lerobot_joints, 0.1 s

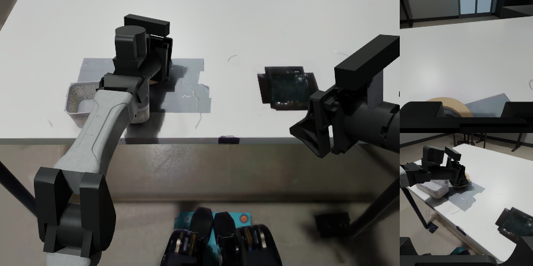R joints 6 83 83 -31 -30 -16, 396 -135 177, 69 58 -44, 64 -77 -1, 46. L joints -8 151 142 -11 9 4, 704 128 26, 89 -29 -34, -31 -95 -1, 23. Camera 71 31 611, 58 1 -81, 0 -100 -1
{"right_j1.pos": 6.0, "right_j2.pos": 82.9, "right_j3.pos": 83.4, "right_j4.pos": -31.1, "right_j5.pos": -30.3, "right_j6.pos": -16.1, "right_grip.pos": 62, "left_j1.pos": -7.7, "left_j2.pos": 151.0, "left_j3.pos": 141.6, "left_j4.pos": -10.9, "left_j5.pos": 9.4, "left_j6.pos": 3.9, "left_grip.pos": 32}

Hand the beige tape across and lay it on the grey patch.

{"right_j1.pos": 6.0, "right_j2.pos": 82.9, "right_j3.pos": 83.4, "right_j4.pos": -31.0, "right_j5.pos": -30.3, "right_j6.pos": -16.1, "right_grip.pos": 61, "left_j1.pos": -8.0, "left_j2.pos": 150.4, "left_j3.pos": 140.2, "left_j4.pos": -11.6, "left_j5.pos": 10.1, "left_j6.pos": 4.0, "left_grip.pos": 0}
